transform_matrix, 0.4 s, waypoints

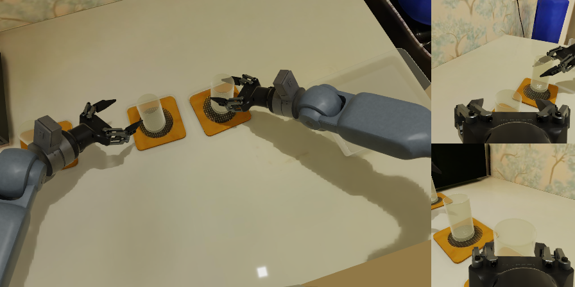R 638 -28 104, 57 68 -46, 76 -64 0, 62. L 580 208 175, 57 -68 -47, -76 -64 0, 89. Camera 128 82 976, 38 -8 -92, -20 -98 0
right matrix: 0.298 0.765 0.571 0.638 0.355 -0.644 0.677 -0.028 0.886 0.001 -0.463 0.104; gripper: 0.062
left matrix: 0.302 -0.765 0.569 0.580 -0.359 -0.644 -0.675 0.208 0.883 0.000 -0.469 0.175; gripper: 0.089

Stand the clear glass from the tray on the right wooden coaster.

right matrix: 0.300 0.764 0.571 0.638 0.356 -0.645 0.676 -0.030 0.885 0.001 -0.466 0.084; gripper: 0.054
left matrix: 0.300 -0.765 0.570 0.580 -0.360 -0.644 -0.675 0.208 0.883 -0.003 -0.469 0.175; gripper: 0.090
